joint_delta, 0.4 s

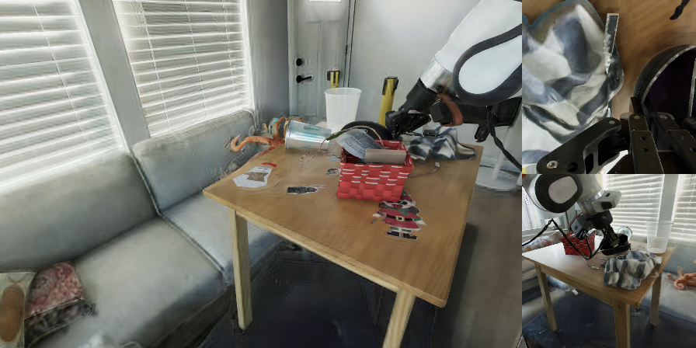R joints -2 -24 -10 -160 -3 167 14, 475 -87 50, 50 -4 -87, 35 92 16, 6. Camera 151 593 330, 71 -52 -48, -62 -78 -7

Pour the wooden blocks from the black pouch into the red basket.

R503498497499502499493514
